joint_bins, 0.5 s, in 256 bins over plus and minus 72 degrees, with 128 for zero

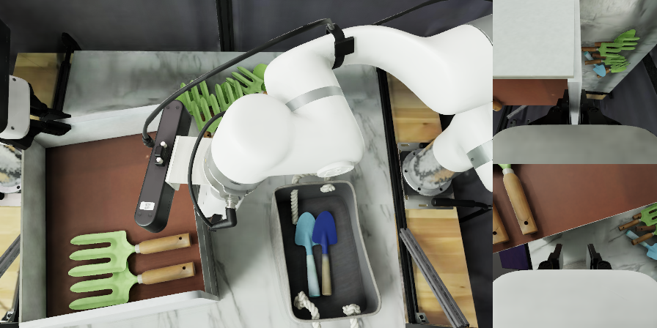R joints 19 1 -83 -5 68 26, -160 -13 368, 1 25 -97, 99 -12 -2, 31. L joints -27 -69 -30 25 69 -40, -40 244 395, 11 -63 -77, 98 18 0, 11. Camera -333 -72 1007, 34 0 -94, 1 -100 0

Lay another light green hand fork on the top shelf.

114 97 172 124 122 161 109 128 128 128 128 128 128 0
